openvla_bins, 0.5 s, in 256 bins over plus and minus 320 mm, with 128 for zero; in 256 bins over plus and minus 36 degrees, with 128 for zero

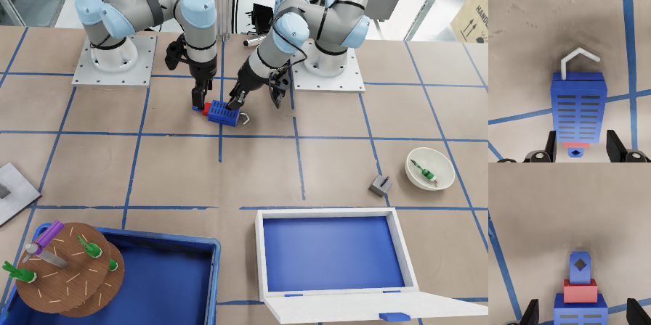R -120 -195 969, -7 50 86, 23 -84 50, 82. L -38 -184 947, -46 35 81, -24 83 -50, 49. Camera 813, 6 -50 -86

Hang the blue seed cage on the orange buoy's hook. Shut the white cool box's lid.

128 128 128 128 128 128 236 129 127 127 128 128 128 173
